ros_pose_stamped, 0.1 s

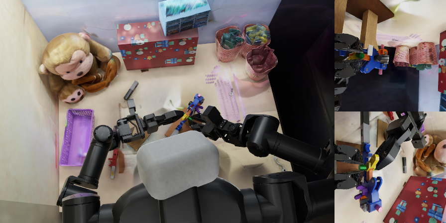R 380 -108 151, 53 52 -67, 73 -69 5, 14. L 411 -66 147, 26 -96 -13, 7 -12 99, 13. Camera 6 15 1266, 35 -2 -93, -10 -99 -2
right_pose: {position: {x: 0.3797, y: -0.1080, z: 0.1509}, orientation: {x: -0.836, y: -0.370, z: -0.380, w: 0.142}}
right_gripper: {position: 0.0136}
left_pose: {position: {x: 0.4111, y: -0.0664, z: 0.1468}, orientation: {x: 0.743, y: 0.111, z: 0.075, w: 0.656}}
left_gripper: {position: 0.0131}

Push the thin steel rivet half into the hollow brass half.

right_pose: {position: {x: 0.3804, y: -0.1074, z: 0.1519}, orientation: {x: -0.835, y: -0.370, z: -0.381, w: 0.142}}
right_gripper: {position: 0.0000}
left_pose: {position: {x: 0.4098, y: -0.0685, z: 0.1466}, orientation: {x: 0.746, y: 0.117, z: 0.069, w: 0.652}}
left_gripper: {position: 0.0000}
